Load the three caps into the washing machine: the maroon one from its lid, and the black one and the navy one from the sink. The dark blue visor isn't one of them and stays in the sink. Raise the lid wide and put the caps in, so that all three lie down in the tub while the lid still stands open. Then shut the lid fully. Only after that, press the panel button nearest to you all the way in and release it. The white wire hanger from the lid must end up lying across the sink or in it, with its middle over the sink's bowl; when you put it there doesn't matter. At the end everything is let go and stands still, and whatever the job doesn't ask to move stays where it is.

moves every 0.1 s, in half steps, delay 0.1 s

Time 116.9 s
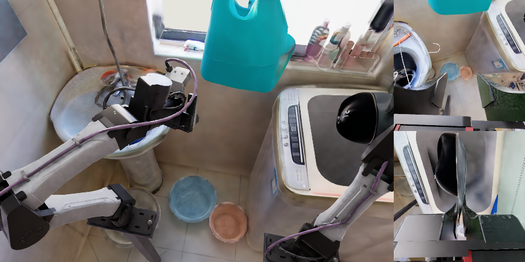C553 R639638371506590543597505476009 L491641375549551571586485451066

L440530516472478501500
L433536518475482504500
L429544516481488509500
L427546518485496513500
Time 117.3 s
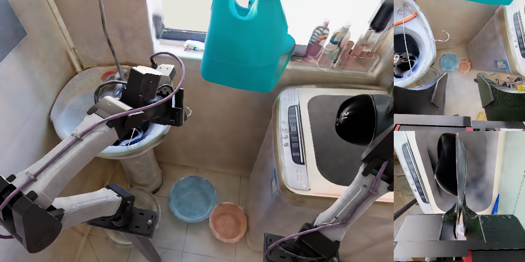C553 R639638371506591542597505476009 L480646378540561569592478466066

L429546516490502518500
L426554516490506520500
L427560515491508522500
L424568515491510525500
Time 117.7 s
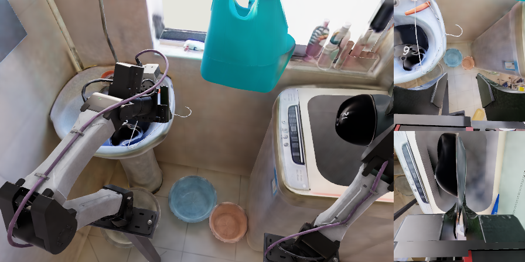C553 R639638371506591542597505476009 L468650382534566567594481472066

L445558507493512520500
L444556509494512522500
L438556512494510522500
L421566515493508523500
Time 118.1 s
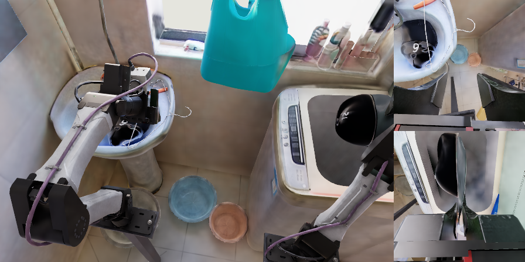C553 R639638371506591542597505476009 L458657384530571564595486472066

L440556513493508520500
L443554516494510519500
L439552520497512519500
L426558525495510520500
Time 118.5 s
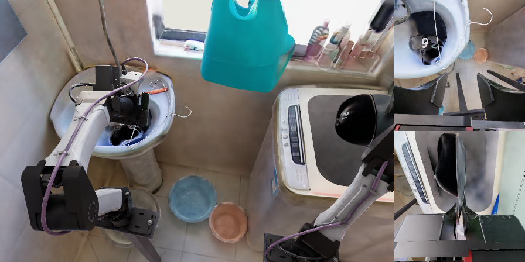C553 R639638371506591542597505476009 L449664386525577559596490472066

L442548523500508518500
L446548527501510517500
L442550534502510515500
L427560539499508516500
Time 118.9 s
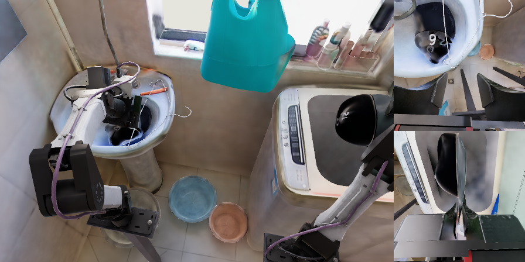C553 R639638371506591542597505476009 L440670389521580556596493473066

L444548533501510514500
L448544537502510513500
L446542545505512512500
L436550550503508511500
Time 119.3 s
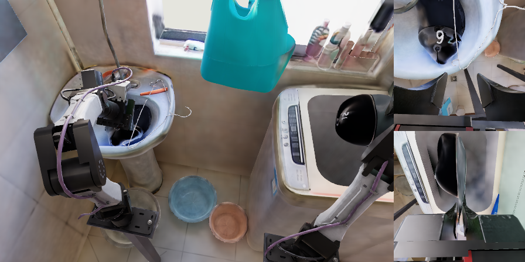C553 R639638371506591542597505476009 L432679392520584551596494473066

L444536547506508511500
L451526545509510511500
L457520545509510511500
L460522542508508510500
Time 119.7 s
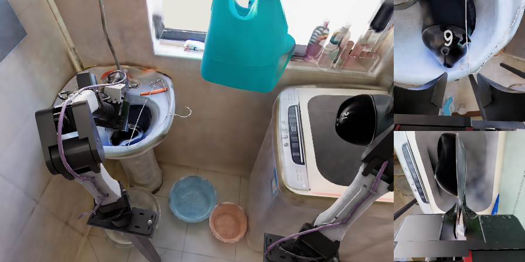C553 R639638371506591542597505476009 L425685397519585549596494472066

L464524534505508510500
L469520528505508510500
L472516526506506508500
L471514523505506507500
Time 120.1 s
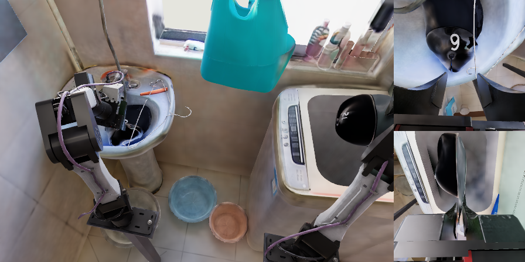C553 R639638371506591542597505476009 L422689400519586548596495471066

L473516521505506507500
L473516521503506508500
L475516518503506508500
L480514517505506507500
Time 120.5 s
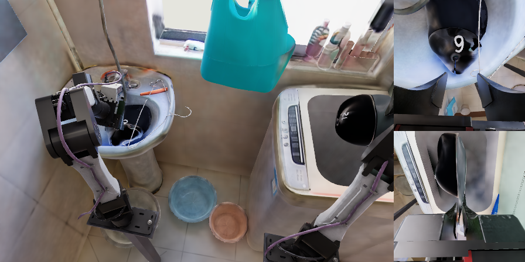C553 R639639371506591542597505476009 L420690402519586547596495471066

L482510514505506507500
L484508512505504507500
L485506511505504507500
L485506511505504507500
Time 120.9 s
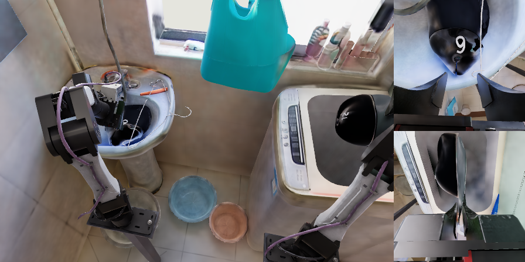C553 R639639371506591542597505476009 L420691402519586548596495471066

L486506509505504507500
L489506509503504506500
L492504506
L496504502
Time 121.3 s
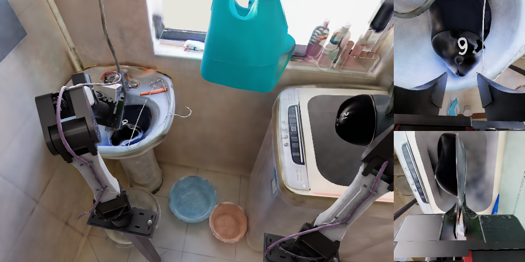C553 R639639371506591542597505476009 L418692403518585549595497469066

L497500500
hold
hold
hold
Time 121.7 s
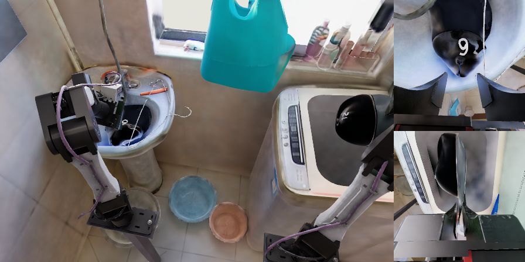C553 R639638371506591542597505476009 L418692404518585549595498469066

R501528501497498500491 L497516506496504499500
R502558504 L498530514490508496500
R503586506494498500491 L498544523486512495500
R506552505 L503536511487510494500
R513530512506496487491 L511532502488510492500
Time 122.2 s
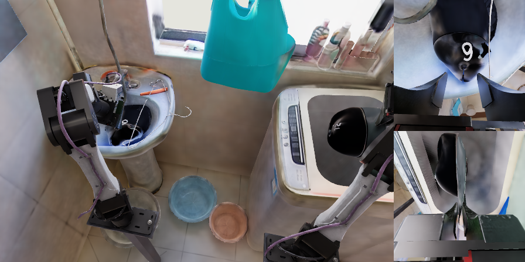C553 R638654370498594534596510476009 L416697408519587545594497466066

R515526516509496484491 L515528498488510492500
R510550509504496487491 L517534502487510491500
R506536505502496489491 L521528495487508491500
R509538508501494487491 L524526492490506491500
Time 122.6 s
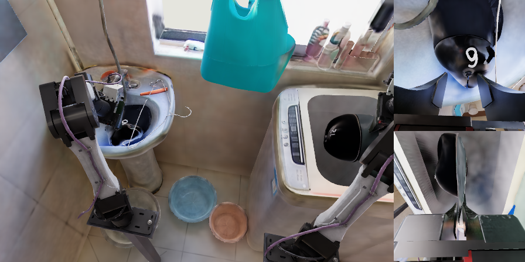C553 R639664371499594534597509476009 L415701411521588543593496463066

R511544512502494486491 L525522490491506492500
R509564508499494489491 L525528493491504492500
R507550504498494490491 L526526492491504492500
R510554507498494490491 L528526496494504492500
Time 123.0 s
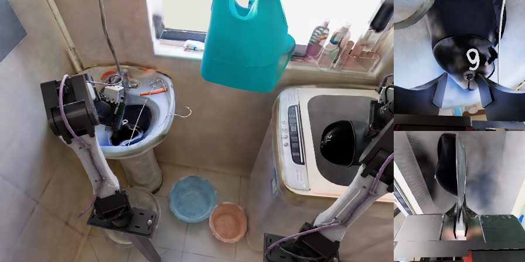C553 R639672372500594533597508476009 L415703411522589541593494463066

R512566511497492489491 L527526500495504493500
R507592507493492493491 L529530504495504493500
R504578504491492495491 L527526503497504494500
R507580504491494495491 L527524506497502494500
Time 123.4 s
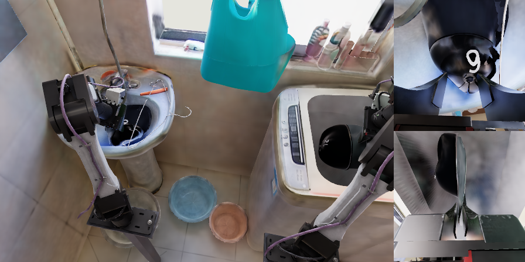C553 R640682373501595532597507478009 L416706411522589540592494462066

R509580505493494493491 L529524507497502494500
R507594504493492493491 L527530509497502494500
R503578500491492495491 L526526507497502494500
R504580498491494495491 L524518506497500494500
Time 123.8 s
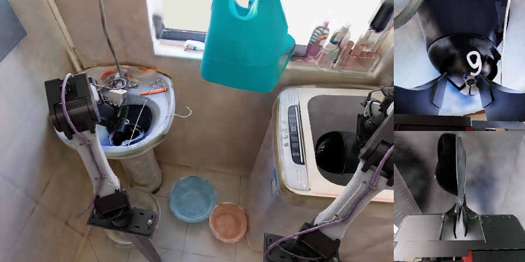C553 R641694375500596529597506478009 L417709412523589539592494461066

R506580503493494493491 L523514502497500494500
R506594503491494495491 L523512502497500494500
R501580496490494496491 L521512500497500494500
R500580494491492498491 L521512500497500494500
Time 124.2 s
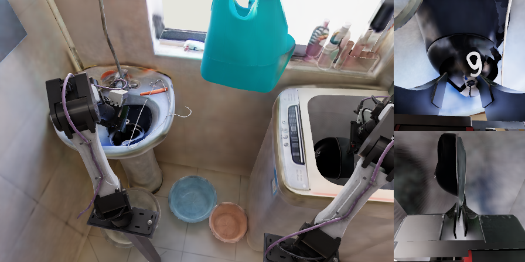C553 R642705376501596527598505479009 L417709413523589539592493461066

R503580497493492496491 L520510499
R504592501494492495491 L517506496
R501578496493494496491 L512504495
R498578496493494496491 L508502494498500496460
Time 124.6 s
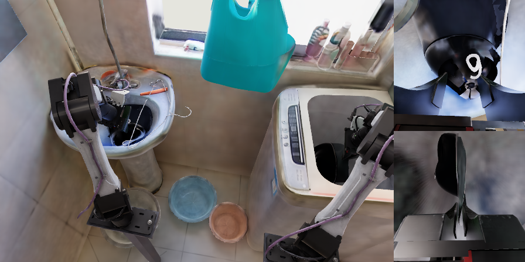C553 R643717377500597526598505480009 L419710414524589539592493461066

R501580499494494495491 L505502491498500496460
R504594501494494495491 L501502490497498497460
R501576499493494496491 L494502489497498500472
R504572501494494495491 L494502489497498500473
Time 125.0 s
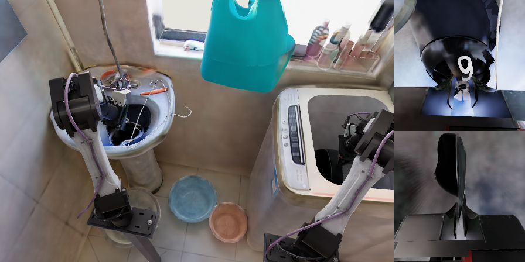C553 R643730377499597523598506480009 L421710414526588540591491460028

R513566512498494493491 L495502490497498500473
R519576520502494491491 L498502490
R513562512500494492491 L500502492
R506568505497494494491 L498502493
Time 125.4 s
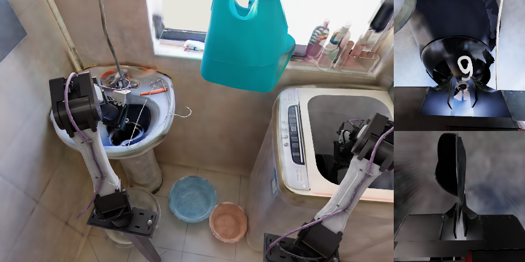C553 R644741379499597524598505480009 L421710414526588540591491460028

R509570508497494494491 L498502493
R511582512498494493491 L498502493
R504572504497494494491 L497502494
R498566496496494496491 L498502496
